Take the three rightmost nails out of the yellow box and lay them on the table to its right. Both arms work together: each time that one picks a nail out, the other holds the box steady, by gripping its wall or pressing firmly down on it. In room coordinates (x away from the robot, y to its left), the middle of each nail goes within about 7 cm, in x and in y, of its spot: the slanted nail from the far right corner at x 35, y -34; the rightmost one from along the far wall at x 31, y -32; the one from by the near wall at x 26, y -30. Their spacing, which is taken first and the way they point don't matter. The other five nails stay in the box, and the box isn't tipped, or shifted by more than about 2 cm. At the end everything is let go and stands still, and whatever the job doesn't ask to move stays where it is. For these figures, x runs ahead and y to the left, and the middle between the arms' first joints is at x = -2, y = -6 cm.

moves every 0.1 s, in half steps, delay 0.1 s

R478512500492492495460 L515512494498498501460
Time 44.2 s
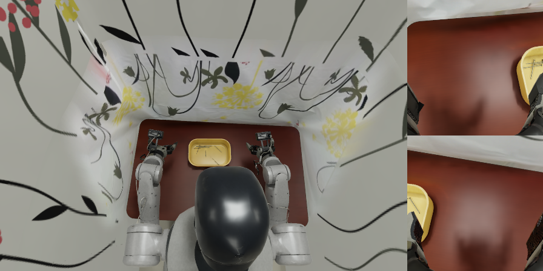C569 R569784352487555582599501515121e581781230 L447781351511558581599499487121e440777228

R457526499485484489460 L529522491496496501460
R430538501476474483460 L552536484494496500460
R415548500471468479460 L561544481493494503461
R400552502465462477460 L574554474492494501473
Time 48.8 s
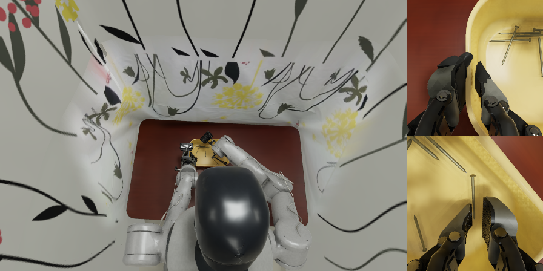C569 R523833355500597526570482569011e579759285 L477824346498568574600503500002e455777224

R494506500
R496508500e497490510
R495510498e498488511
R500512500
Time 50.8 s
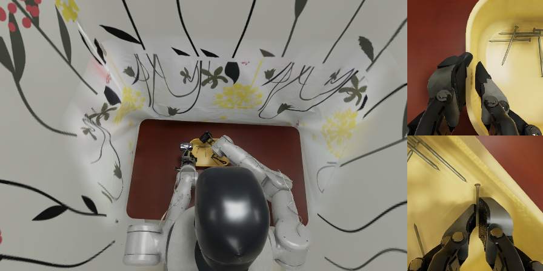C569 R522834356499596526570482569002e580758287 L477824345498568574600503500003e455777224

R498446494
R497424493
R497420493e531468518
R500428494e529464521
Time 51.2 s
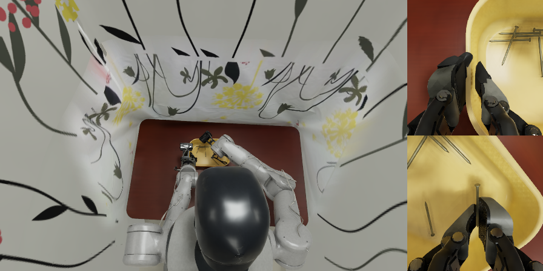C569 R521823352498597525570483569002e583756288 L477824345498568574600503500003e455777224

R503454501
R500478506
R501494502
R501494504
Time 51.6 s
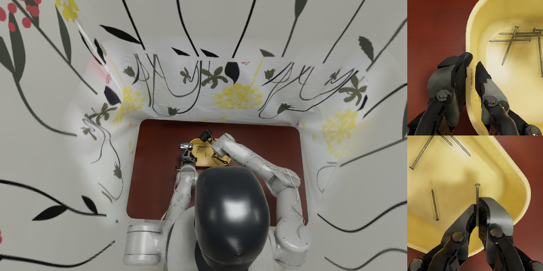C569 R522818352499596526570482569002e586752289 L477824345498568574600503500003e455777224

R500494504
R499494503
R499496503
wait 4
R522490490498500501500
R545482478496500501500
R583482466495500504500
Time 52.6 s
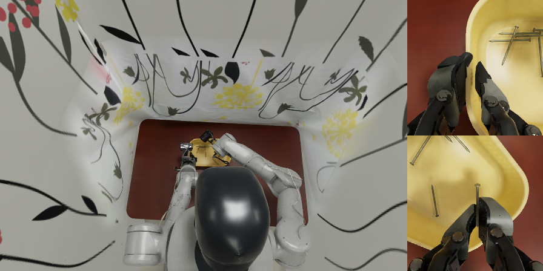C569 R525815350498597525570483570002e592751288 L477824345498568574600503500003e455777224

R606490453491498505500e614474461
R629500444491500505500e626464448
R640504447493500505500
R641518444491500504500
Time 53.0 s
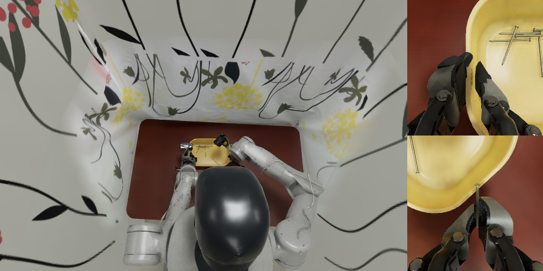C569 R546814340492598520569491572002e611746278 L477824345498568574600503500003e455777224

R638530441491500504500
R632544441493502503500
R628556443493502503500
R598568454493502503500
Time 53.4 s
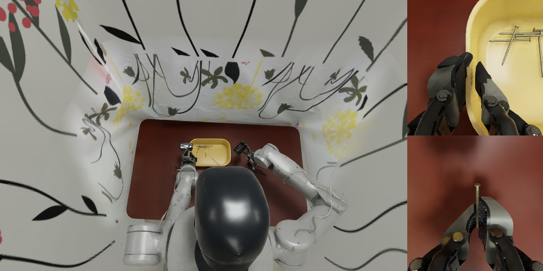C569 R570821330487598515568498574002e626742265 L477824345498568574600503500003e455777224

R573574466494502500500
R537566479
R517552487
R502528495498500501514
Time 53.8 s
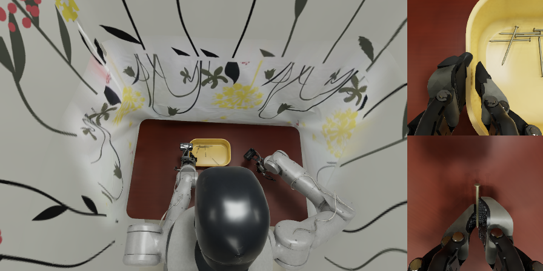C569 R579833326487598513568499573002e630740259 L477824345498568574600503500003e455777224

R500512496498500501510
R501504497500500500507
R499504498
R499504498
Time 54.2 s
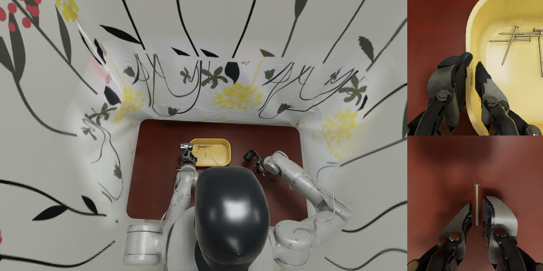C569 R579834326487598512568500573011e630741259 L477824345498568574600503500003e455777224

R500504496
R501504497
R499502498
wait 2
R498476501
R496452501
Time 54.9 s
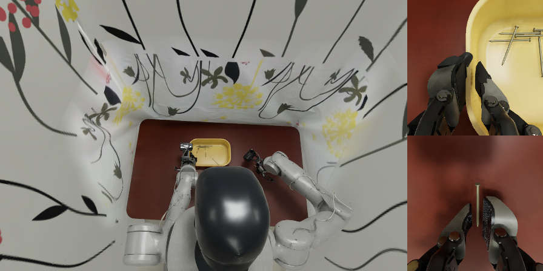C569 R579834325487599511568501573011e630741259 L477824345498568574600503500003e455777224

R469434520508488499500
R441432535514476497500
R406438545516466498500
R387444552519460499500
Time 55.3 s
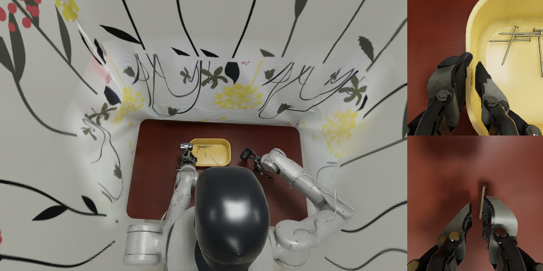C569 R570822330488598516557494582011e627741263 L477824345498568574600503500003e455777224

R379456553521458498500
R376462552518460497500
R376474550516462496500
R375480554516466498500
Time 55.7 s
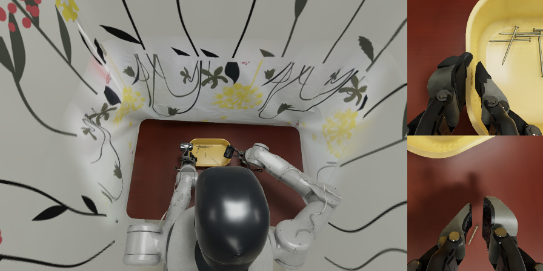C569 R546815340484596524532482593011e617745275 L477824345498568574600503500003e455777224

R374488552515468499500
R375492554515468499500
R383514553512474498500
R394532553510478498500e401522538
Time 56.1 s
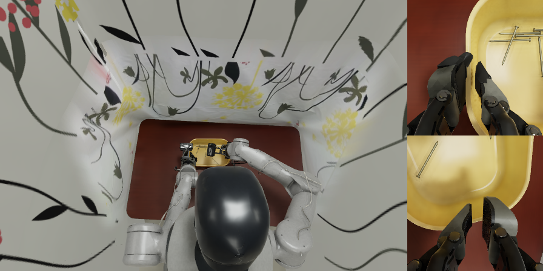C569 R523815350480593530511472595011e601748285 L477824345498568574600503500003e455777224

R430552540506486498500e420524520
R457564527
R483556517
R491540510
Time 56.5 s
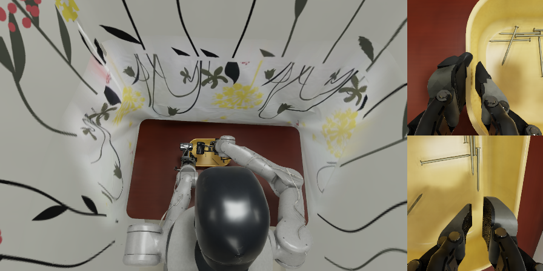C569 R513826357479593531505469595011e588751289 L477824345498568574600503500003e455777224

R496518506
R498508501
hold
hold
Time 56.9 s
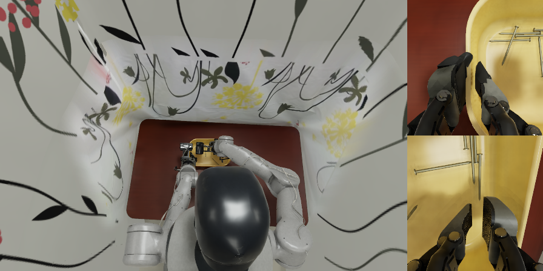C569 R513828357479593531505469595011e585752290 L477824345498568574600503500003e455777224

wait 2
R501514508500498500500
R502526516503496501500
R503526514
R500518506
R496512501
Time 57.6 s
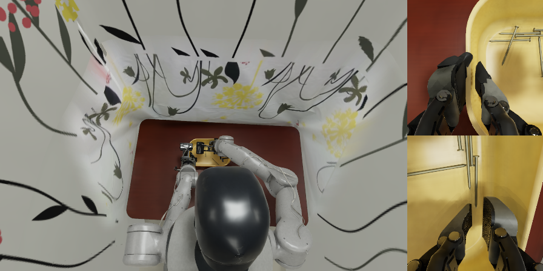C569 R513833360478592532504468595011e584753290 L477824345498568574600503500003e455777224

R498512501
R500508500499500498489
R501506497497500499489
R503504497
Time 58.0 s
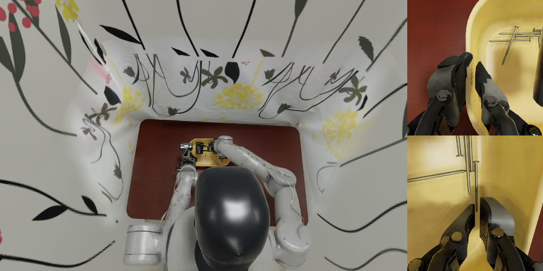C569 R512834360478592532503468595001e582753290 L477824345498568574600504500003e455777224

R504502499
R502502499
R502504499
R504488499
R504472499
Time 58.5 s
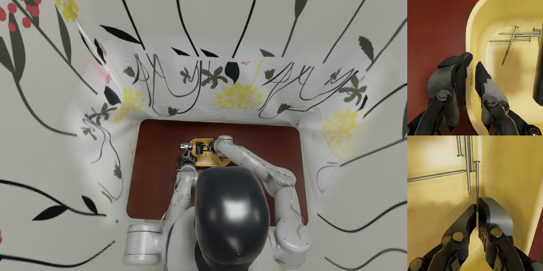C569 R512834360478593531503469595001e583752290 L477824345498568574600504500003e455777224

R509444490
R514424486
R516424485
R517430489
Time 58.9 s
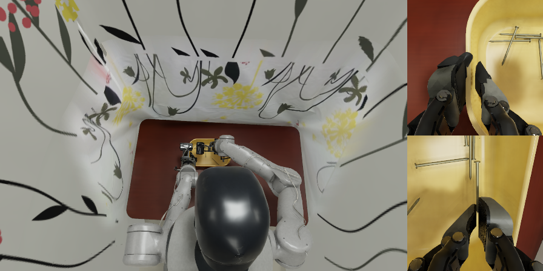C569 R514823356478593530503470595001e588751290 L477824345498568574600504500003e455777224

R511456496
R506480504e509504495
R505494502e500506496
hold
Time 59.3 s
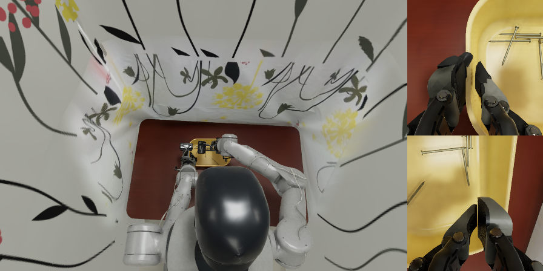C569 R516817356478593531503469595000e592750289 L477824345498568574600504500003e455777224

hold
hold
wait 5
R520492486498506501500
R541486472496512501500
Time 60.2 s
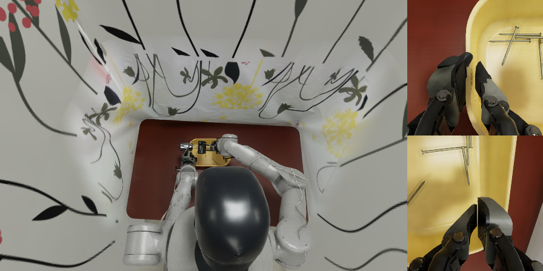C569 R517816354478593531505470595000e595750287 L477824345498568574600504500003e455777224

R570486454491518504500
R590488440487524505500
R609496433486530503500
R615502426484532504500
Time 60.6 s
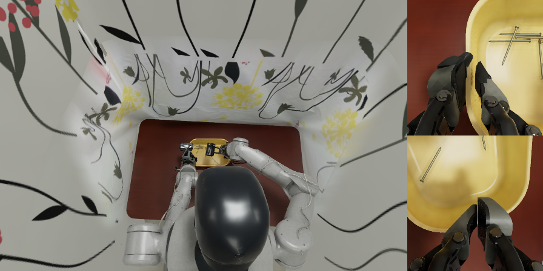C569 R532813344480594527522477595000e608749279 L477824345498568574600504500003e455777224

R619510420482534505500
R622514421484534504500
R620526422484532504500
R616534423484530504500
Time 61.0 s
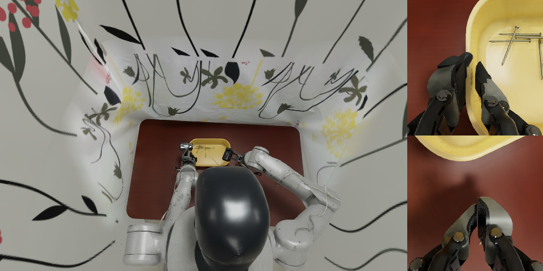C569 R554816328481596520544490589000e624744264 L477824345498568574600504500003e455777224

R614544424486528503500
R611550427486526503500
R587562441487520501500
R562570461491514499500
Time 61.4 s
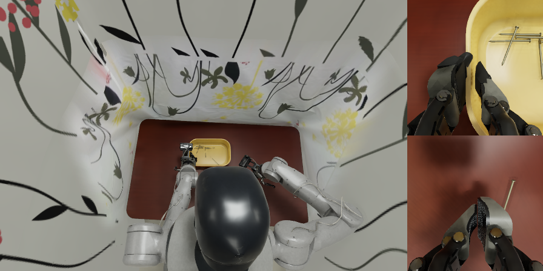C569 R574825315481597515559499581000e634738252 L477824345498568574600504500003e455777224

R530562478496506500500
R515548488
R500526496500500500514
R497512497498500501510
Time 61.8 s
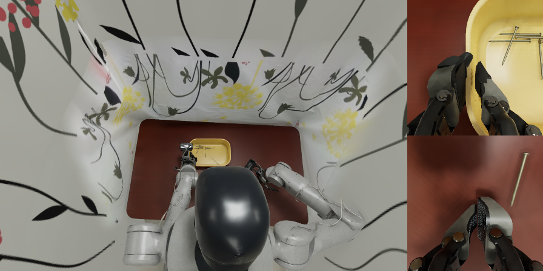C569 R578834313482597514561500579002e635737249 L477824345498568574600504500003e455777224

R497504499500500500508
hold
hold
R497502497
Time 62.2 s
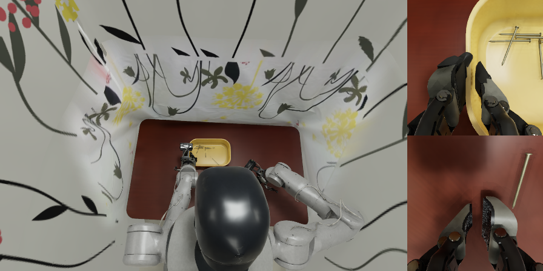C569 R578834313482597514562500579011e634737250 L477824345498568574600504500003e455777224

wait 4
R496476501
R495450504
R470434528504486499500
R446434550507476495500
R411440568511466496500
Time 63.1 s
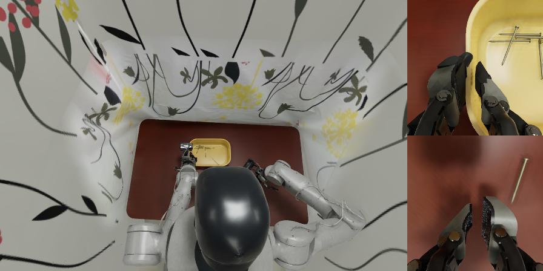C569 R573825315483598512554499584011e632738254 L477824345498568574600504500003e455777224

R393446577512460498500
R385454580512462498500
R387462580511464496500
R384472578509466496500
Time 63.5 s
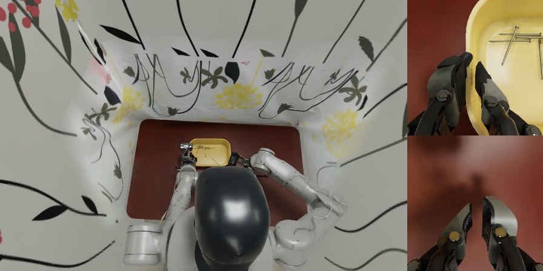C569 R552816329482597515530491595011e621746268 L477824345498568574600504500003e455777224

R383480581509468496500
R383488581507470497500
R384492578507470495500
R392510576507474495500
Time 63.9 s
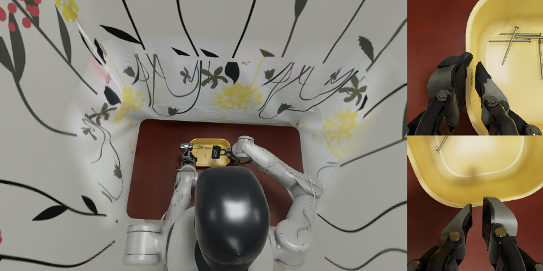C569 R530815344482597515507486599011e602749284 L477824345498568574600504500003e455777224

R394524570506476498500
R429548549504486499500e413494535
R456562532e434500519
R487558516
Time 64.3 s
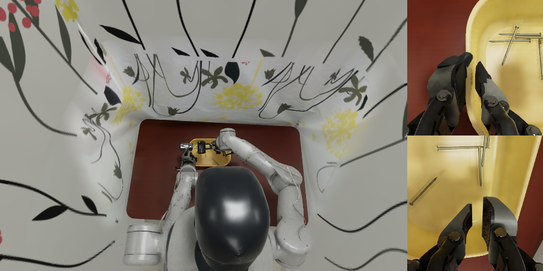C569 R514823355481597517496482598011e585749292 L477824345498568574600504500003e455777224

R493542509
R497522503
R502508499
hold
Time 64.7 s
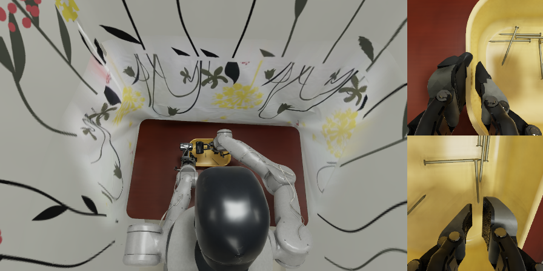C569 R513828356481597517496482598011e581750292 L477824345498568574600504500003e455777224

hold
R503502501
R503502501
R503500501
R503500501
hold
R504514505501492497500
R504528509504488499500
R501526508502492499500
R497516503
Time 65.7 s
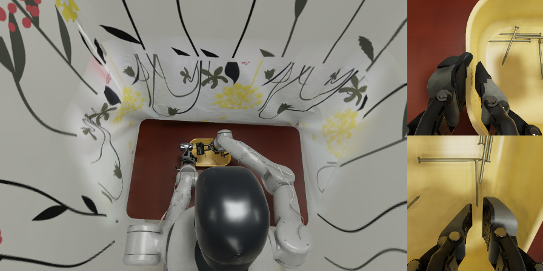C569 R514832357481597517491481598011e580750292 L477824345498568574600504500003e455777224

R494512502
R496510500
R497506499500500500490
R499506498500500500490
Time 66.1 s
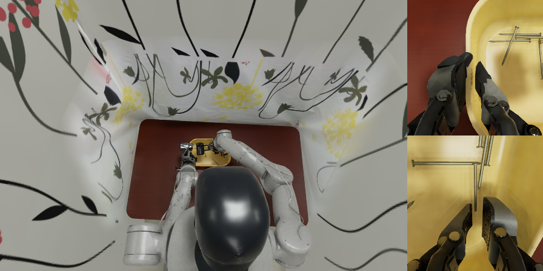C569 R513834357481597517491481598004e578750293 L477824345498568574600504500003e455777224

R499504498
R499504498
R499504498
R499502498
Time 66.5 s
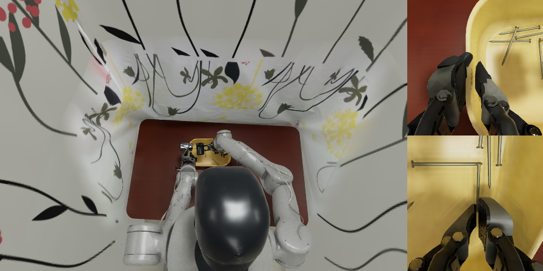C569 R513834357481597517491481598001e578750292 L477824345498568574600504500003e455777224

R499488498
R499472498
R505446496e531476509
R511424496e545470511
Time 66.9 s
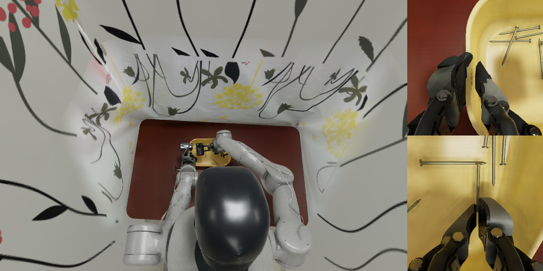C569 R513830355481597515491483598001e581749293 L477824345498568574600504500003e455777224

R517420500
R515428499
R507454502
R502478506
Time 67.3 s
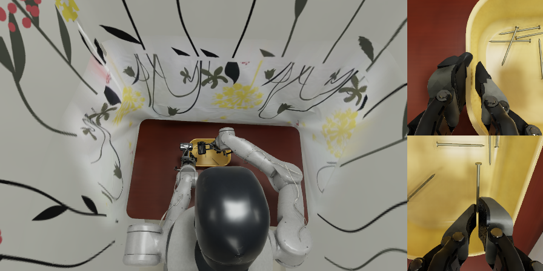C569 R516818354481597516490482598001e587745294 L477824345498568574600504500003e455777224

R501492504
R500494504
R500494504
R500492504
R500494504
R499496503
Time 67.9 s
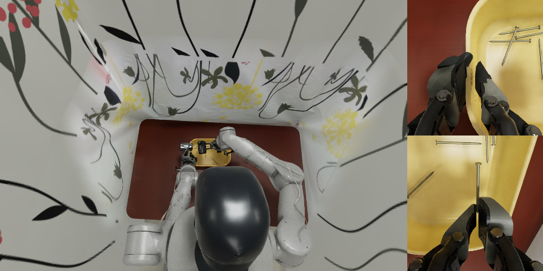C569 R516817355481597517490481598001e588745294 L477824345497568574600504500003e455777224

hold
hold
R520492486498506501500
R541484474498512501500
R572486453494522502500
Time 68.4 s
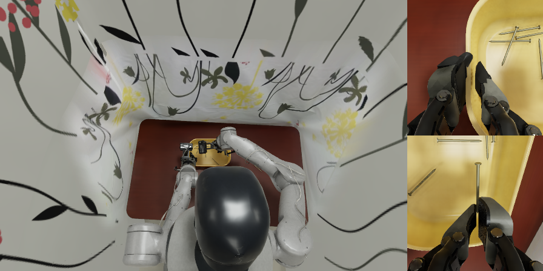C569 R519815353481597517495482598001e593744292 L477824345497568574600504500003e455777224

R588490439492530501500
R608498429490536502500
R612504423489540504500
R619514420488542502500
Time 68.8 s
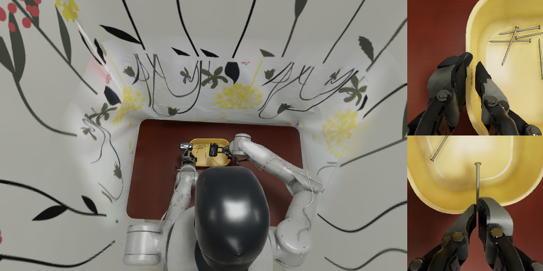C569 R538813340483597516520488597001e610744282 L477824345498568574600504500003e455777224

R619518418487540501500
R617528419487538501500e586470416
R616536422490538502500e578464412
R614548422490534502500
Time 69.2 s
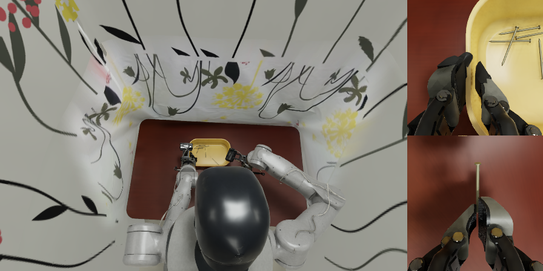C569 R560817326485598514546495588001e626740266 L477824345498568574600504500003e455777224

R611554421489532500500
R584564440491524499500
R556572455494516500500
R527564475496508500500
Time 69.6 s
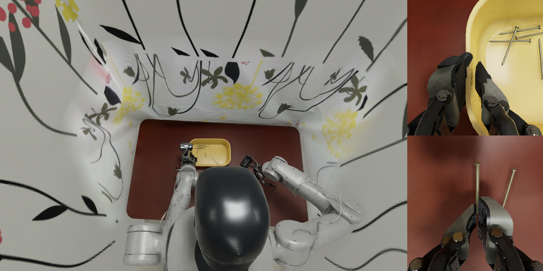C569 R575828315485598513561499580001e634736255 L477824345498568574600504500003e455777224

R513550484
R500526494498500501514
R497512493498500501510
R499506496498500501507
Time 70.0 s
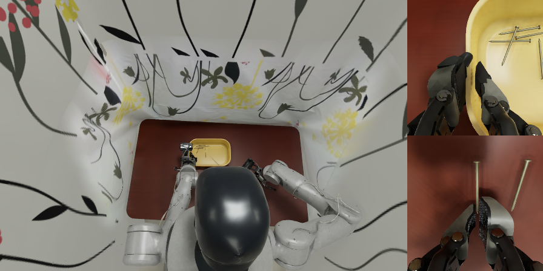C569 R577834314486598512562500579011e633737254 L477824345498568574600504500003e455777224

R499506496
R499506496
R499504496
R499504496
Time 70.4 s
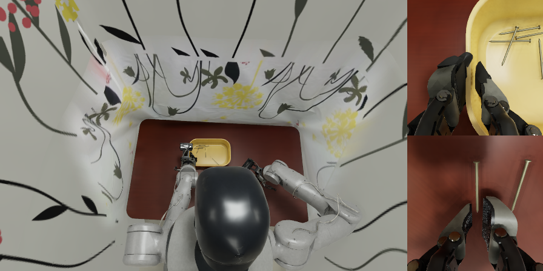C569 R577834314486598511562500579011e633737254 L477824345498568574600504500003e455777224

R499504496
hold
hold
hold
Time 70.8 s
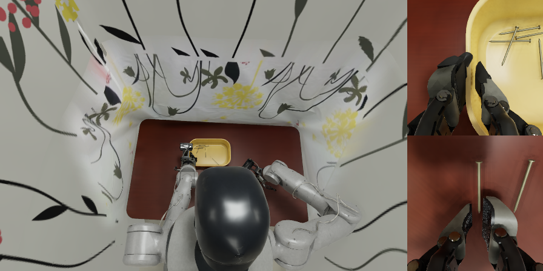C569 R577834313486598511562500579011e633737254 L477824345498568574600504500003e455777224

hold
R498474501
R496450501
R464430522498504501500
R433428538496508500500
R394432553493508505500
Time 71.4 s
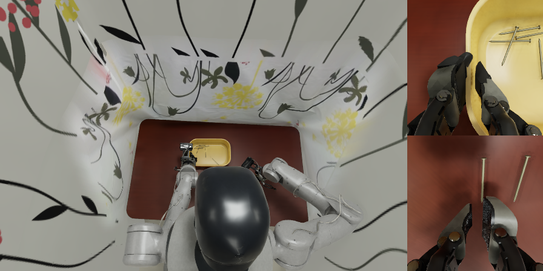C569 R572825314487599507565503576011e631738259 L477824345498568574600504500003e455777224

R378440557491508505500
R372452562491508505500
R367460561491508505500
R365474560493508505500
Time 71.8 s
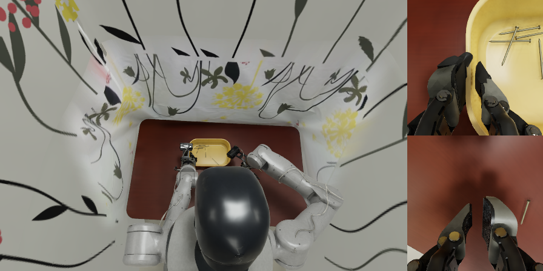C569 R548816324485599499570511571011e617744274 L477824345498568574600504500003e455777224

R365484560493508505500
R370502552493506503500e388496581
R377516547493506503500e385488569
R417542534
